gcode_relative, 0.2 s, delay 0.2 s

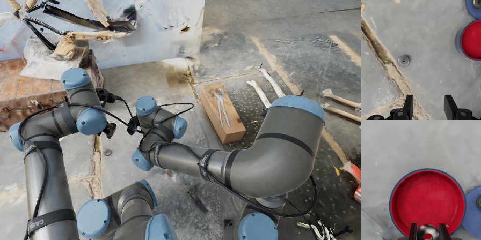R 342 130 93, 0 0 -100, 97 -22 0, 29. L 302 312 247, 0 0 -100, -21 -98 0, 42. Camera -101 -17 987, 56 3 -83, 8 -100 1

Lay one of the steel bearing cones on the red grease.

T1 G91 G1 X0.1 Y-0.8 Z-11.1 A0.0 B0.0 C0.0 S16.9
T2 G91 G1 X0.0 Y0.0 Z0.0 A0.0 B0.0 C0.0 S40.7
